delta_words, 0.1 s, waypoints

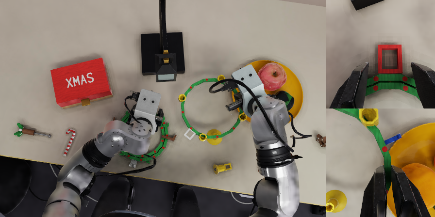R 190 752 217, -19 85 49, 89 -6 44, 7. L -35 799 197, 14 77 63, 96 6 -28, 48. Camera 828, 0 97 24, 100 0 0

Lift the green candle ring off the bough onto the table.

R right 0 tipaway 0 close 7 L right 2 down 12 away 8 cw 1 tipright 1 open 1
